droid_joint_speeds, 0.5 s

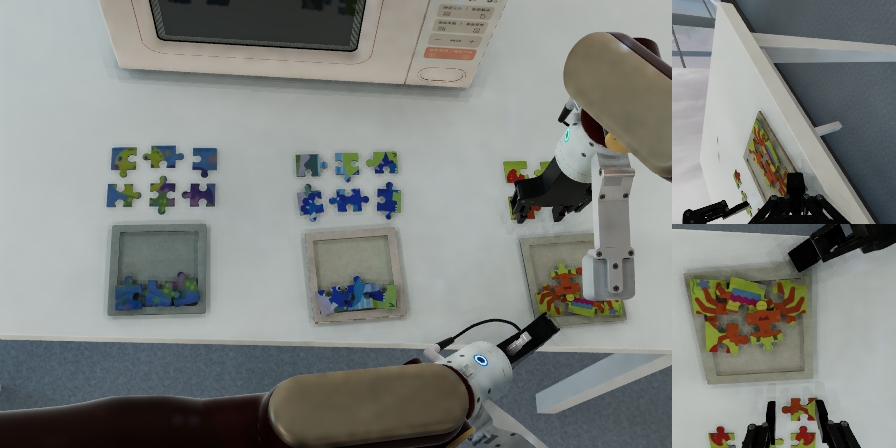R joints 96 31 -130 -57 -36 -58 24, 519 -300 32, -2 -1 -100, -7 100 -1, 38. L joints -48 -5 93 -72 34 26 -22, 382 -302 13, 43 -69 -58, -37 45 -81, 0. Camera 168 12 892, 36 -8 -93, -1 -100 8

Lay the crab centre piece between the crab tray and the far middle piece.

[0.05, 0.33, 0.01, -0.47, -0.14, 0.01, 0.13, 0.50, 0.00, 0.00, 0.00, 0.00, 0.00, 0.00, 0.00, 1.00]
